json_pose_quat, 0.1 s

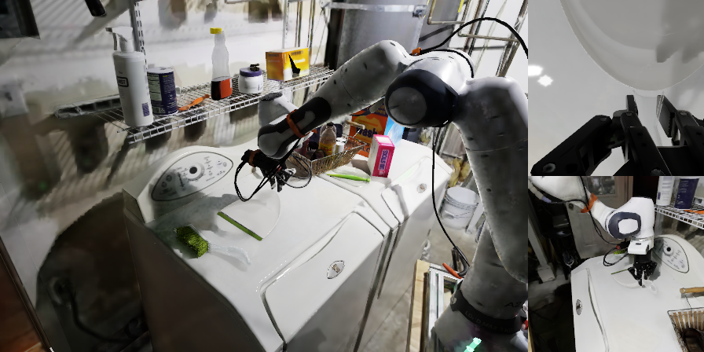R 618 -250 69, -4 -16 -99, 98 -22 0, 22. Camera 255 665 673, 36 -79 -50, -90 -43 4
{"arm": {"position": [0.618, -0.250, 0.069], "rotation": [0.052, 0.778, 0.623, -0.065], "gripper": 0.022}}

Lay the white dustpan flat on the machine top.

{"arm": {"position": [0.618, -0.251, 0.068], "rotation": [0.053, 0.777, 0.623, -0.066], "gripper": 0.000}}
